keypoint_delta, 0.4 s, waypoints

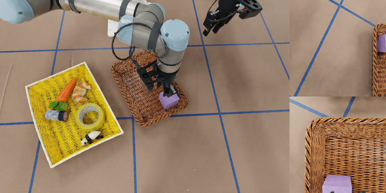R 88 670 346, 0 100 0, -49 0 87, 45. L 281 564 559, -21 97 -11, -84 -24 -49, 56. Camera 803, 2 90 43, 100 -3 0

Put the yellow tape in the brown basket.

R358526468503500498495500504 L500500500504501502497499498
